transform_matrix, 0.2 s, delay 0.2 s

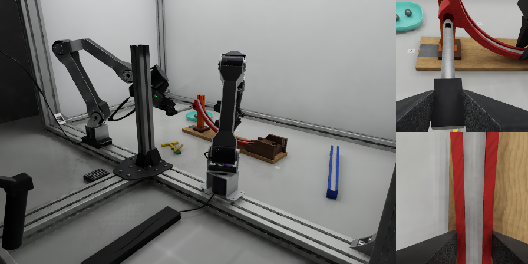R 375 -60 40, 2 18 -98, 100 -7 1, 28. L 241 125 145, 76 -7 -65, -9 -100 1, 26. Camera -594 -693 500, 72 59 -36, 63 -78 0
right matrix: 0.072 0.997 0.023 0.375 0.981 -0.075 0.179 -0.060 0.180 0.010 -0.984 0.040; gripper: 0.028
left matrix: 0.647 -0.090 0.757 0.241 -0.051 -0.996 -0.074 0.125 0.761 0.009 -0.649 0.145; gripper: 0.026

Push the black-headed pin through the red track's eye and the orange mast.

right matrix: 0.071 0.997 0.022 0.375 0.981 -0.074 0.179 -0.060 0.180 0.009 -0.984 0.040; gripper: 0.000
left matrix: 0.647 -0.089 0.757 0.250 -0.048 -0.996 -0.077 0.124 0.761 0.014 -0.649 0.146; gripper: 0.000
